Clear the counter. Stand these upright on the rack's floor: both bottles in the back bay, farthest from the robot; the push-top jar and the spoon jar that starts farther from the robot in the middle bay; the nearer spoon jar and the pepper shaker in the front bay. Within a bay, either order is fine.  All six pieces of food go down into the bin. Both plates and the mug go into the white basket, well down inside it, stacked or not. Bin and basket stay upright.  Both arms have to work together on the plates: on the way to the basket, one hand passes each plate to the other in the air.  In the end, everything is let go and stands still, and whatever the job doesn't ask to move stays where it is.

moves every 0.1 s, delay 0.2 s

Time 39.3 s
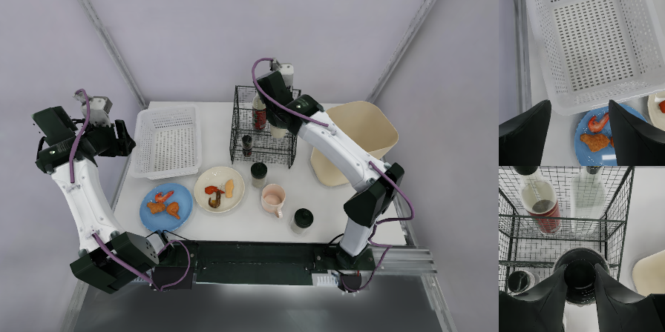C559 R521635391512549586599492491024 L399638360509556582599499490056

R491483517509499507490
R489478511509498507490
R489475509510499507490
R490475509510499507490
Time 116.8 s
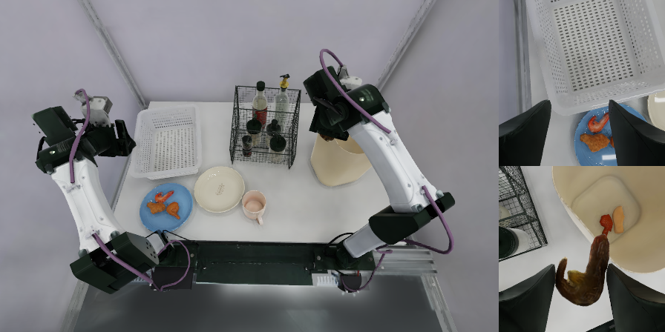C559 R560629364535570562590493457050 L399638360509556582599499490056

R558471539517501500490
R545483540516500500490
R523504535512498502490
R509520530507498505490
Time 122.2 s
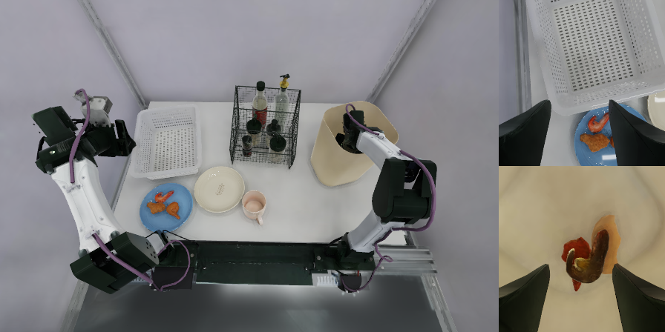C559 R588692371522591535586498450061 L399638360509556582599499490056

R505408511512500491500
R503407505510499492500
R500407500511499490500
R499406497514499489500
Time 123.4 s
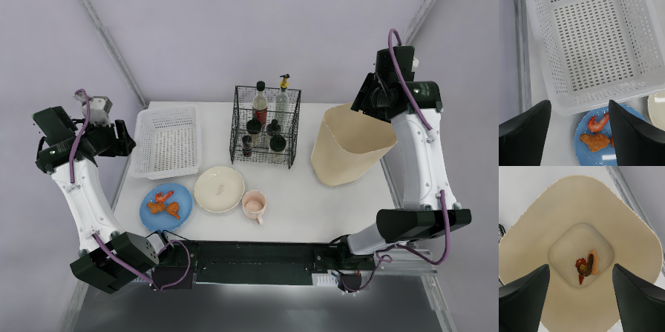C559 R587622374538562568588498452061 L399638360509556582599499490056

R436518466500467485500
R434522469501465485500
R433523474502465485500
R431523477502465486500
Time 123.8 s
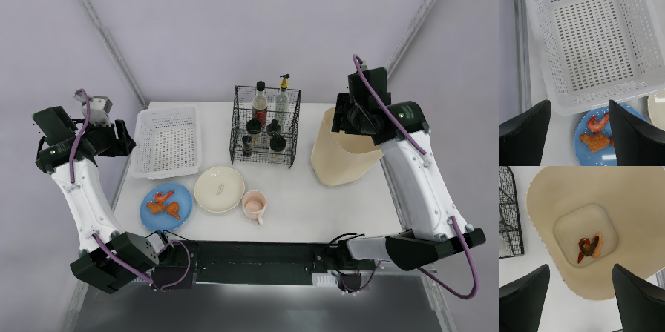C559 R569627362523563574597485482061 L399638360509556582599499490056

R428523477502464486500
R428523476502465488500
R426523474503465489500
R425523472503465490500
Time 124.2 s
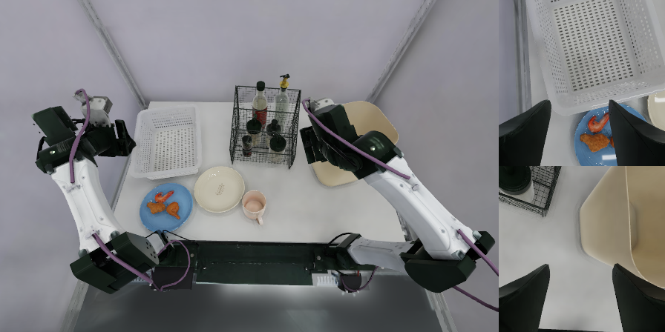C559 R547638351502565576593471522061 L399638360509556582599499490056

R424524471502465491500
R423526472502465491500
R421531472501464490500
R419535470500462489500
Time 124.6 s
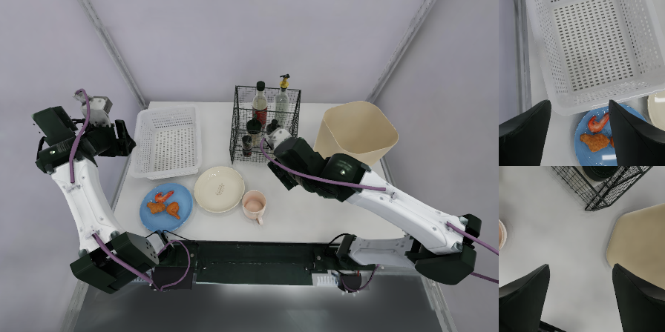C559 R526647339481568571573461556061 L399638360509556582599499490056

R418539468499460489500
R418541467498458490500
R422548469498455489500
R426552471498453488500
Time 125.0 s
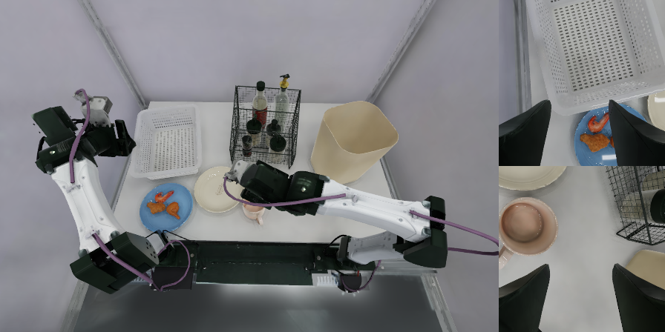C559 R507657331470573562546454576061 L399638360509556582599499490056

R433558479498455488500
R438562486498458489500
R451555494499470493500
R462546499499480497500
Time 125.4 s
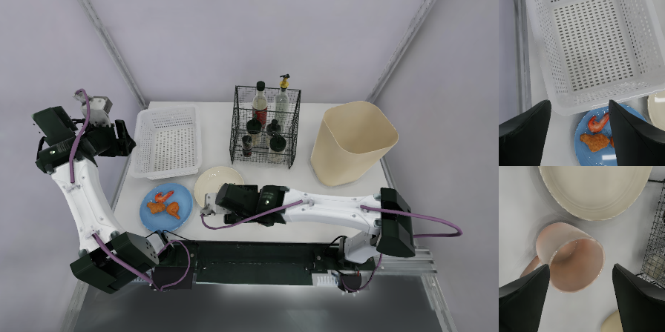C559 R488677323462583542498454589061 L399638360509556582599499490056

R473525499500488501500
R478510498500492504500
R482502497500494505500
R485501496499496504500
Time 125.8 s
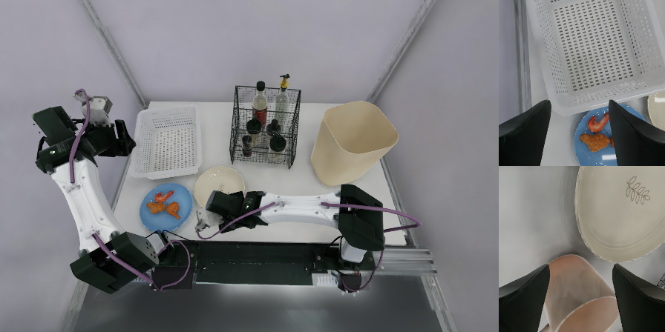C559 R481691323463587533478457588061 L399638360509556582599499490056

R487502496499497504500
R489502496499497503500
R490502496499497503500
R493503497
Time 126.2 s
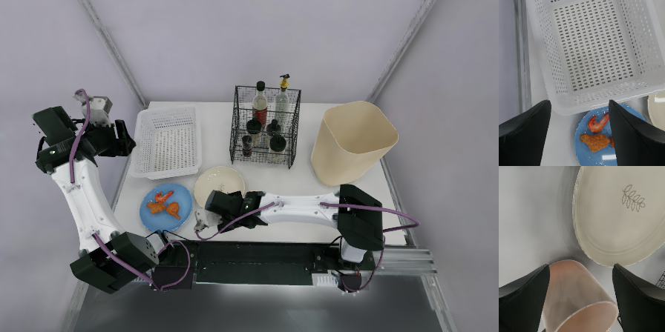C559 R479690323460586533477456587061 L399638360509556582599499490056

R496502498
R498501499
hold
hold
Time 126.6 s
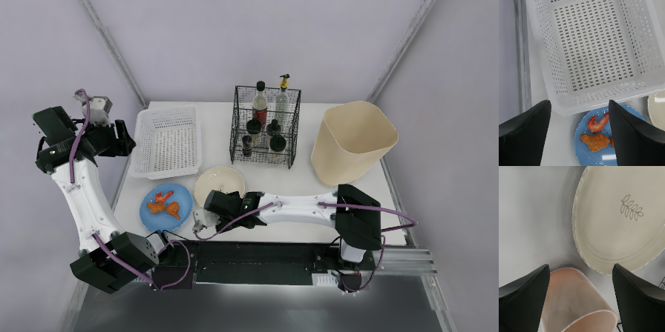C559 R477691323458585532476456587061 L399638360509556582599499490056

hold
R493506501502501501470
R486513502504501501470
R483519503503501501479
R484520505
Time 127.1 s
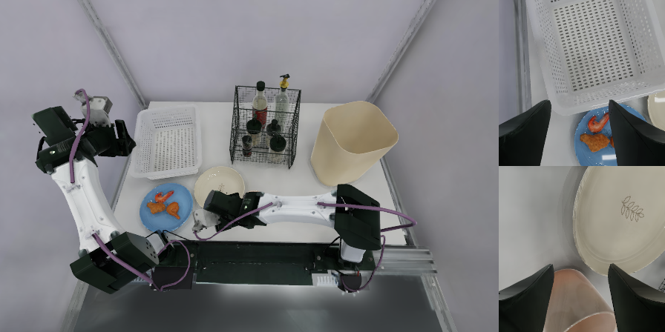C559 R476692323458585531476456587043 L399638360509556582599499490056

R485515508503501502500
R484510511503501504500
R485509511503502503500
R487510511502502502500
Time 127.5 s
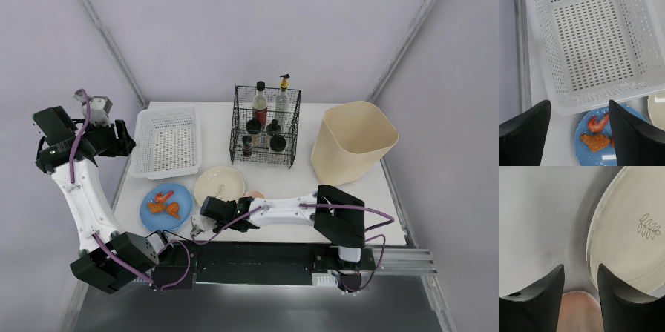C559 R473701322459586531474457586032 L399638360509556582599499490056

R490504508502501502500
R491497508502501502500
R495497506
R496497506
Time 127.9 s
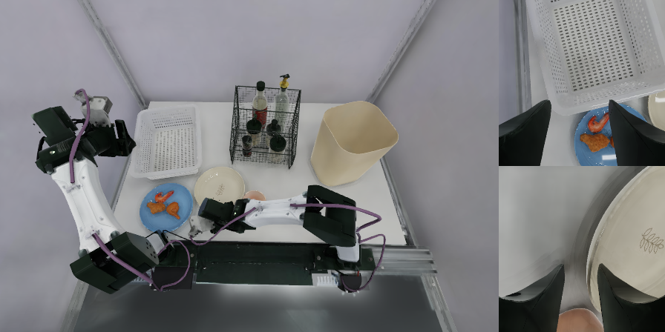C559 R470705323458585531474456586032 L399638360509556582599499490056

R497497506
R497497506
R498497505
R499497504
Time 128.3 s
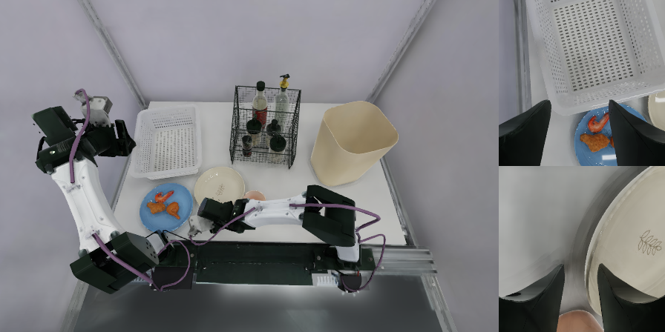C559 R469705324458585531474455586032 L399638360509556582599499490056

R500498503
R500498502
R501498501
R501498501
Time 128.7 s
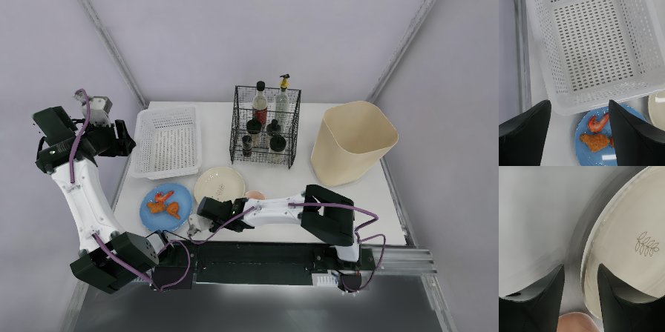C559 R469705324458585532475455586032 L399638360509556582599499490056

R501498501
R501498501
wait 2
R501499500500501500469 L500500500500500500480
R500499500500501500469 L500500500500500500480
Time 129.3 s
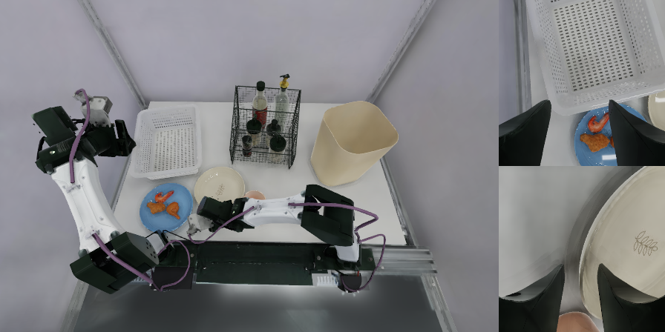C559 R469705325458585532475455586032 L399638360509556582599499490056

R500499500500500501480 L500500500500500500486
hold
hold
hold
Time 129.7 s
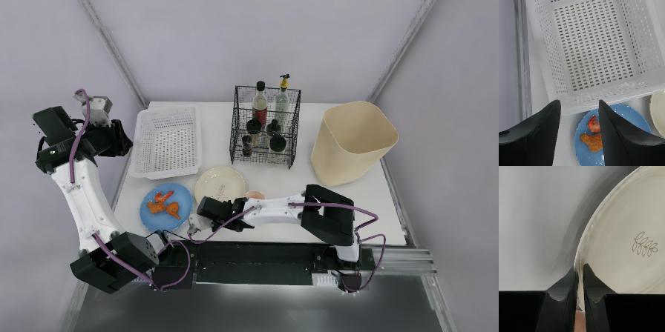C559 R469705325458585533475455586004 L399638360509556582599499490037

hold
L512504489495497493500
L525507479490493487500
L544508464484488480500
L559505452481485475500
R503489494500500499498 L567502445479482473500
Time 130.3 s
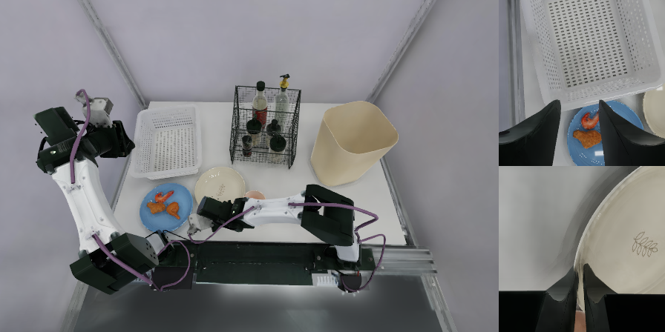C559 R469704325458585533475455586004 L402639358511559580599493492037

R506478489499501497498 L568501442478480472500
R504465481499498497498 L560499448480480475500
R500451474499494498498 L550498454482481477500
R490440466500487500498 L534503472486484484500
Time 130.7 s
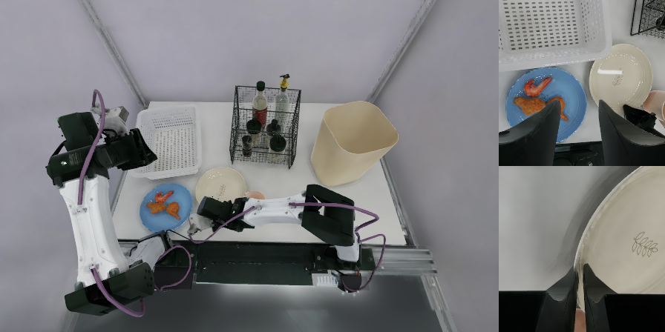C559 R471704324460586532475456586004 L423639344519568571595470504037

R485436459499481500498 L524508487490488489500
R491438473499483499498 L512509496494491494500
R501442490498487496498 L503508500496492497500
R513441513498493495498 L497505501498493499500
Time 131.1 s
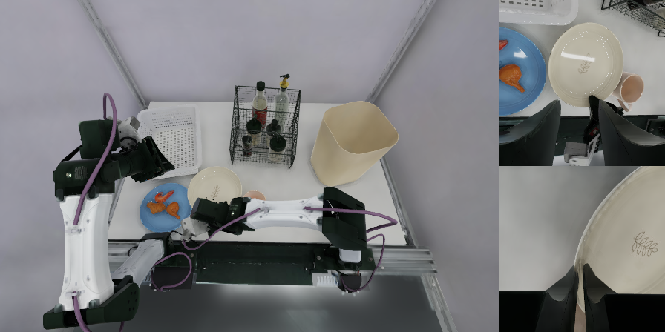C559 R467689317455585528468456584004 L436639335525573564589457515037

R520436529498498494498 L496502502500495500500
R522433535498499495498 L497501502
R521432532498498496498 L498502502
R514446520499496497498 L498501502
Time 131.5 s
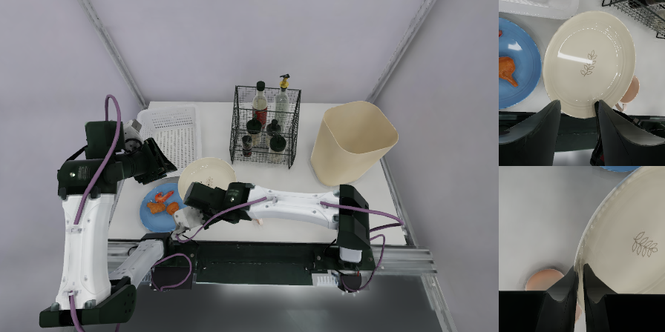C559 R466671321454585525464457583004 L437640335523574563587455521037

R508463510499495496498 L499501501
R505490500498495494498
R504507496497496492498
R505514495497496492498
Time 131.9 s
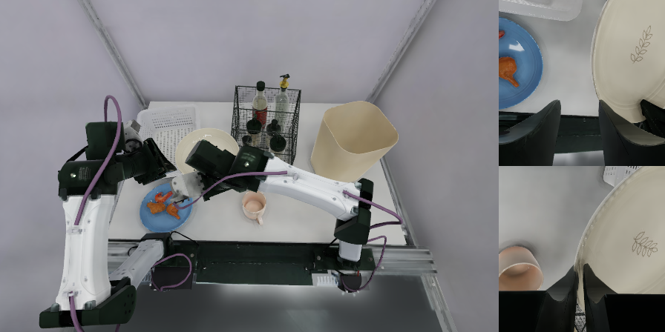C559 R468648331449581528469452582004 L436640335521574563587456523037

R503511496498497494498
R500508497498497496498
R499507498499498496498
R499506498499498497498
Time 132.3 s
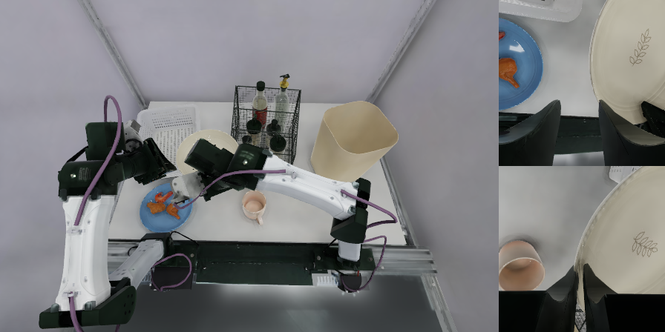C559 R469650330452584526466455582004 L436640336521574564587456523037

R499503499
hold
R500497499
R499496499
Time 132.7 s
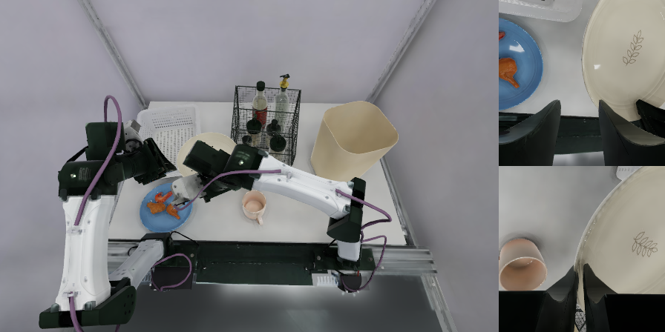C559 R469652330455586524463457582004 L436640336521574564587456523037

R499496499
R499497500
hold
hold
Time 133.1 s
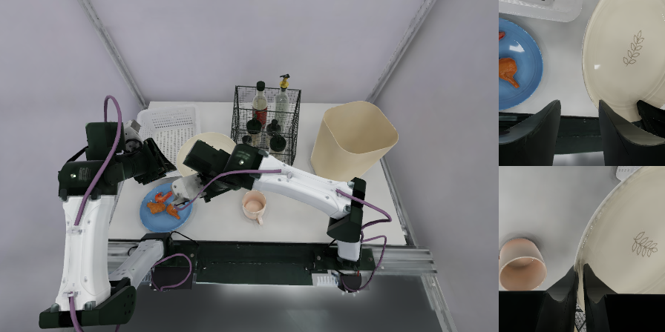C559 R469652330454586524463457582004 L436640336521574564587456523037

hold
L502504510502499502500
L505507520504498503500
L506511524504499503500
L504512525504498502500
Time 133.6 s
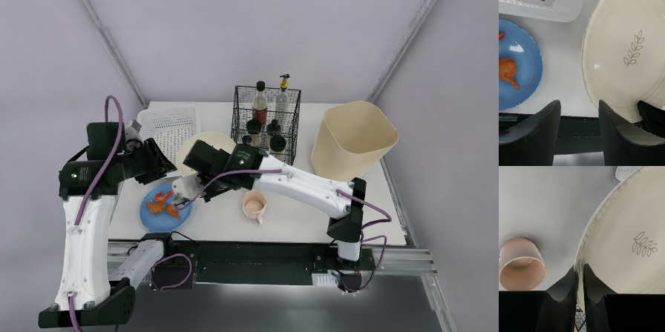C559 R469651330454586524463457582004 L437641336522574564587456522037

L500512525503497502500
L500514524502498501500
L500515521501498501500
L499516518500498501500
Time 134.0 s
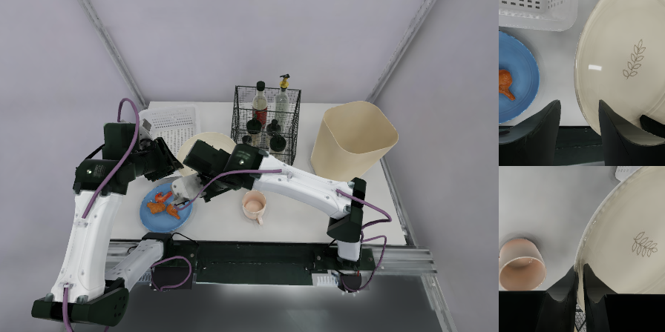C559 R469651330454586524463457582004 L440646341521573565588457520037

L499510513
L498505510
L498501507
L498501506
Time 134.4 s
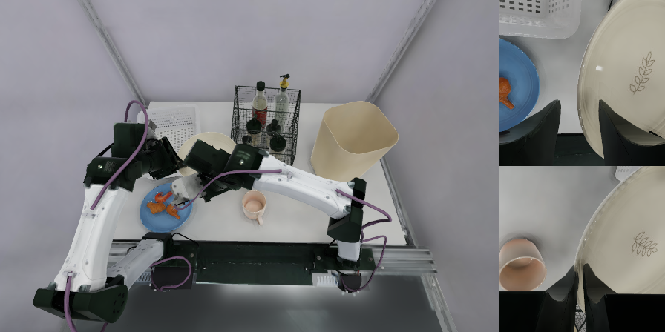C559 R469651330454586524463457582004 L440650344521574564588457520037

L498501504
L498501504
L498501503
L499501502
